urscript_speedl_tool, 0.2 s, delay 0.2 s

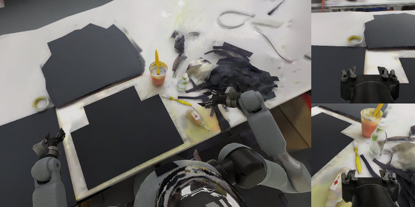R 274 956 401, -57 74 36, 52 -2 86, 74. L -566 959 203, -37 62 69, 89 2 46, 68. Camera 1056, 0 93 36, 100 0 0

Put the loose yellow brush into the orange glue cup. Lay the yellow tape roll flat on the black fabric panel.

speedl(in_tool([0.024, -0.022, 0.044, 0.08, -0.14, -0.07]), a=5) # right
rq_move(96) # right
speedl(in_tool([0.070, -0.053, 0.112, 0.11, -0.07, -0.11]), a=5) # left
rq_move(108) # left
